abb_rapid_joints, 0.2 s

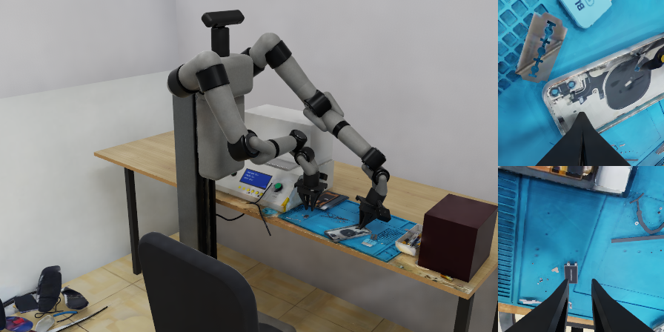R joints -23 -6 -87 -86 -36 82 -60, 306 147 38, -1 0 -100, 99 12 -1, 19. L joints -36 12 -39 -48 -12 55 -69, 497 164 14, -28 -28 -92, -63 -67 39, 0. Torso joints 680. Base. Camera 1151 -1367 822, -56 76 -34, 81 59 0
T_ROB_R: MoveAbsJ [-23.3,-6.2,-87.1,-86.0,-35.7,81.8,-59.6], vmax, fine, tool0;
T_ROB_R: g_MoveTo 19.0;
T_ROB_L: MoveAbsJ [-36.5,11.9,-38.7,-47.7,-11.6,55.3,-69.4], vmax, fine, tool0;
T_ROB_L: g_MoveTo 0.0;
Set_torso [680.0];
Set_base [0.0,0.0,0.0];

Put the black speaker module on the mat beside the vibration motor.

T_ROB_R: g_MoveTo 18.2;
T_ROB_L: MoveAbsJ [-36.0,11.8,-38.9,-47.5,-11.9,55.2,-69.0], vmax, fine, tool0;
